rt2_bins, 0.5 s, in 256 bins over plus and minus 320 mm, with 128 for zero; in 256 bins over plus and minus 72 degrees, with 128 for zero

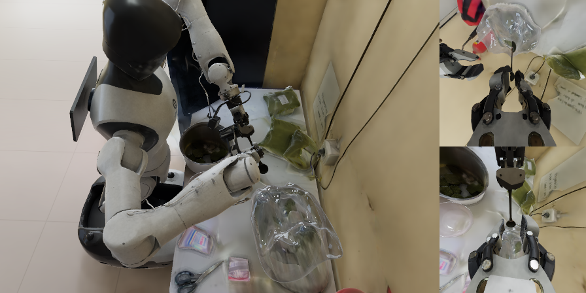R 410 -142 326, 22 77 -60, 86 14 49, 34. L 404 -39 299, 44 -63 -64, 20 77 -61, 8. Camera 311 -726 1147, -1 59 -81, 100 3 1

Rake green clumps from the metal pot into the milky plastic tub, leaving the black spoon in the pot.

0 130 143 114 129 129 129 183 128 128 128 128 128 128 255
